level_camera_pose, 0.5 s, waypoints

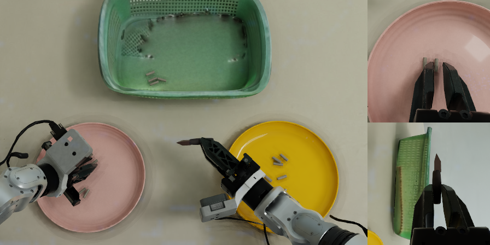R 36 828 221, -70 5 71, -1 -100 6, 11. L -166 902 207, 50 76 41, 66 -2 -75, 12. Camera 927, 0 95 30, 100 0 0
R509707305430505571499400506011 L459726302550576541566498425012

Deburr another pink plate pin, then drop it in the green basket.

R509707305430505571499400506000 L458728301550577541565498424010
